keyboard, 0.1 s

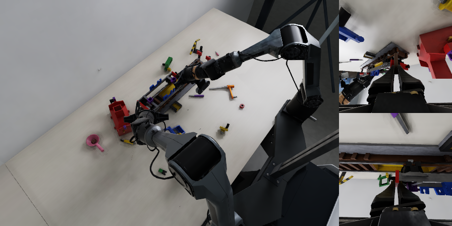R 45 724 639, -53 71 47, -67 0 -74, 6. L -87 711 429, -3 71 70, -100 1 -6, 9. Camera 797, 0 85 52, 100 0 0

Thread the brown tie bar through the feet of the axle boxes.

R> x6 L> a1 s1 z13
